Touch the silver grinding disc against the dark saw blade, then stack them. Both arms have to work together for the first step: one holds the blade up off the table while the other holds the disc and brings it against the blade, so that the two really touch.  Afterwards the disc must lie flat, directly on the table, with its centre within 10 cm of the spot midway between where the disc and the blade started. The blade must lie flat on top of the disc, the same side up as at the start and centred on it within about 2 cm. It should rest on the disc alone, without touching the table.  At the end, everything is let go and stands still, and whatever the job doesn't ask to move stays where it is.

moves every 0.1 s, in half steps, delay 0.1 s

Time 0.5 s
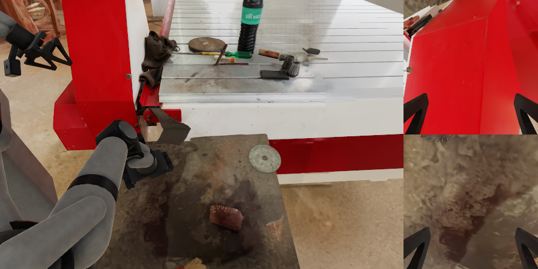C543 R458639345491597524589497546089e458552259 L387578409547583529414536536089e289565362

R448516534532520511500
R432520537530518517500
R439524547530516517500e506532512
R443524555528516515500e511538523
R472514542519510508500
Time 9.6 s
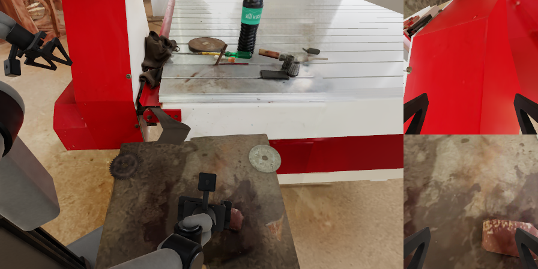C543 R503640327506563577599503490089e452547251 L387578409547583529414536536089e289565362

R540500489500504500500
R529502494
R521504495
R520502497
R517504493
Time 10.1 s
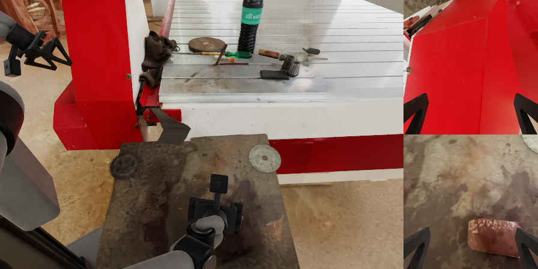C543 R510640326508563577599503488089e453548252 L387578409547583529414536536089e289565362

R513504495502502501500
R513504495
R511504495
R513502495
R510502497
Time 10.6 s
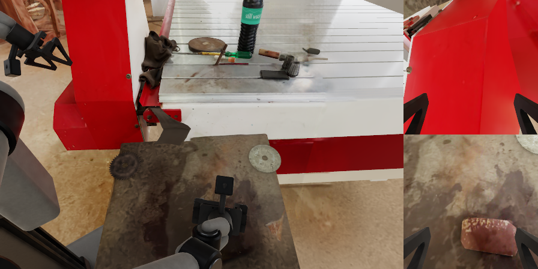C543 R513640325508562578599503487089e454549252 L387578409547583529414536536089e289565362

R507502497
R503504500
R504504498
R502504497
R502502497
hold
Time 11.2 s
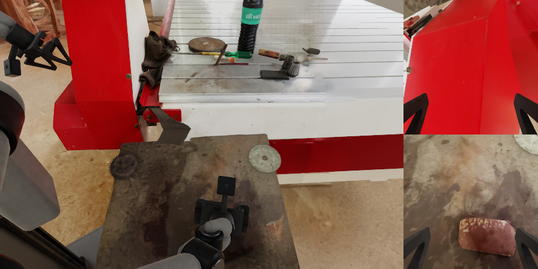C543 R514640325508562578599503487089e454550252 L387578409547583529414536536089e289565362

R501502506e502504501
R500506524501496498500e507516505
R497514552501492498500e515532510
R492518580502490497500e520548517
R488520602505488496500e521564522
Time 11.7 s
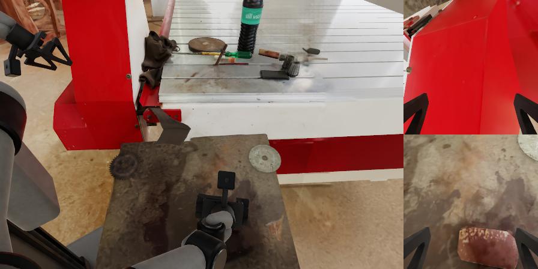C543 R515641332506562579600503491089e456555254 L387578409547583529414536536089e289565362

R491516619507488493500e523576529
R489508635510488493500e520588537
R493498643511492491500e516596543
R501486643515498489500e508602550
R507476638515504489500e499606556
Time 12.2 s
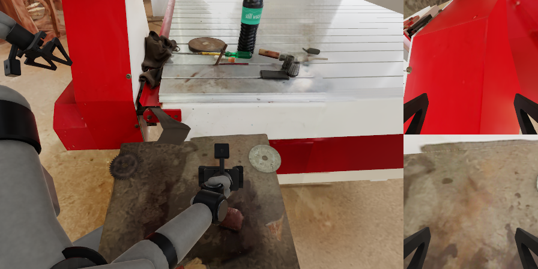C543 R516643362504556583600496498089e460575263 L387578409547583529414536536089e289565362

R520470623515512489500e490606562
R534460603517520490500e481602568
R547460578516528494500e471598571
R557464551516536499500e462594574
R564474524515542503500e456584575
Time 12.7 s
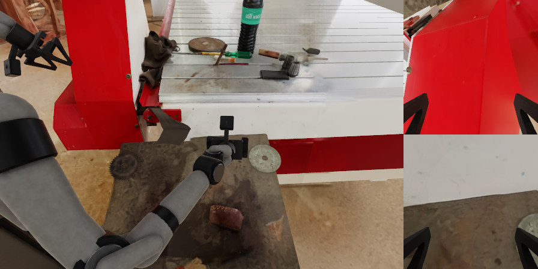C543 R527634386523545586597489480089e457599278 L387578409547583529414536536089e289565362

R564490497511546508500e452574574
R560508472508546513500e449564572
R553522454507546517500e448554569
R542536441506546519500e450544563
R529544439503542520500e453534555
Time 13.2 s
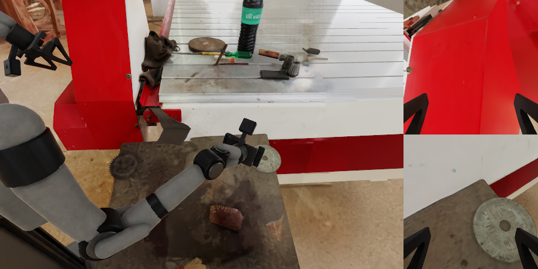C543 R543636378552543574582501442089e446616296 L387578409547583529414536536089e289565362

R516548440500536520500e461526548
R508542447500530517500e468518538
R504530461501522513500e476512530
R502514477500512507500e484506518
R501500491e494502508
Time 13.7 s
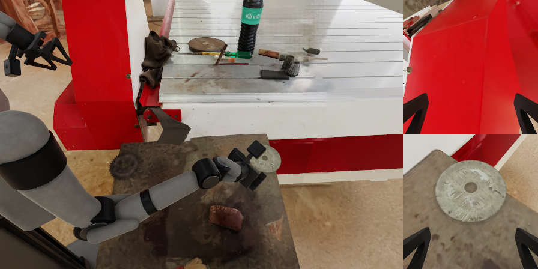C543 R546648365561552559563513423089e437622305 L387578409547583529414536536089e289565362

R502492497
R503492500
R501492498
R501494498
R501494498
R501496498
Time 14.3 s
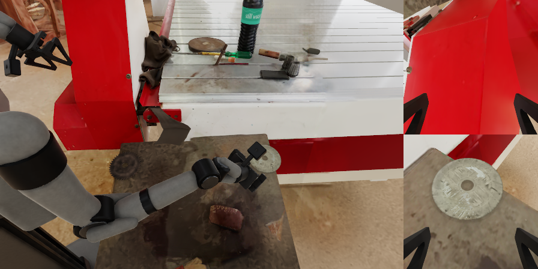C543 R547648364562552559562514423089e437622306 L387578409547583529414536536089e289565362

R502496501
hold
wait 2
R516502509503500500500
R532504518504500498500
R541502522507500497500
